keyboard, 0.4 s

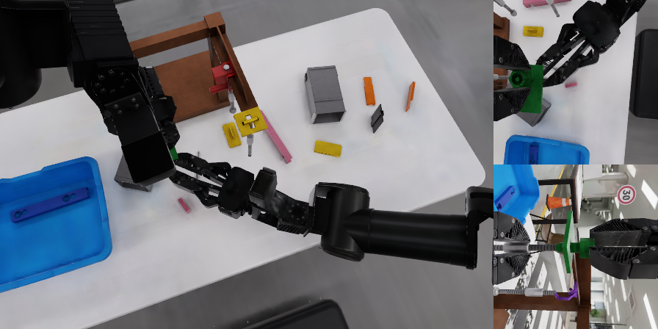R -140 618 229, -91 0 41, 41 0 91, 13. L -141 515 228, 0 100 1, -92 0 -40, 21. Camera 817, 0 94 35, 100 0 0

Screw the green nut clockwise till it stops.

R> r1 x13 L> z26
